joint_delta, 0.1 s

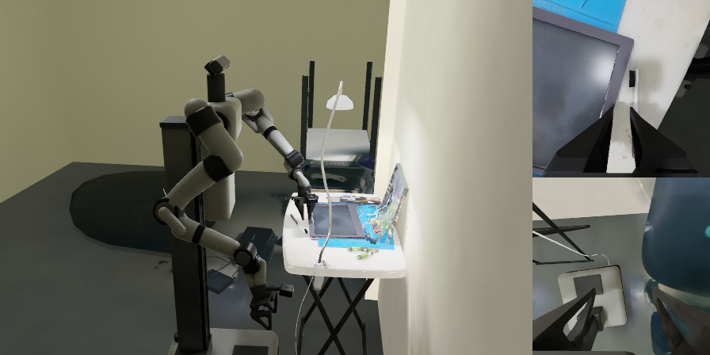R joints 54 20 13 -127 11 51 -2, 232 -267 -90, 35 -5 -94, -13 -99 0, 89. L joints -13 75 -51 -122 6 35 -30, 349 234 47, 10 -23 -97, -95 -32 -2, 25. Torso joints 665. Base. Camera 304 -1559 876, -6 94 -34, 100 7 0

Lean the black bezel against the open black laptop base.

L494471520527505500481501 B500500500
